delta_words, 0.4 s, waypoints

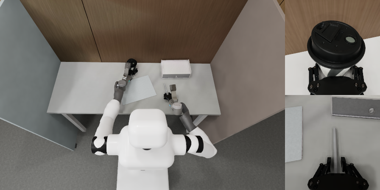R 221 1236 641, -12 62 78, 99 0 15, 25. L -77 1234 896, 27 34 90, 96 0 -28, 72. Camera 1250, 1 89 45, 100 -1 0

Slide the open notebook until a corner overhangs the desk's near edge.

R right 10 up 29 near 1 tipaway 0 open 41 L left 8 up 10 near 32 tipaway 0 open 1
